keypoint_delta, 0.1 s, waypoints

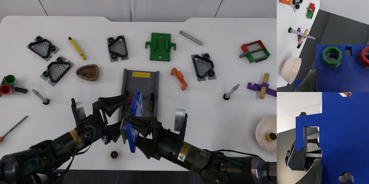R -12 589 134, -86 23 46, 9 94 -31, 88. L -39 595 187, 80 19 56, -3 -93 36, 99. Camera 858, 0 92 38, 100 0 0

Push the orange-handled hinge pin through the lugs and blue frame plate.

R509515517498604463526515483 L455491485489498510486502523
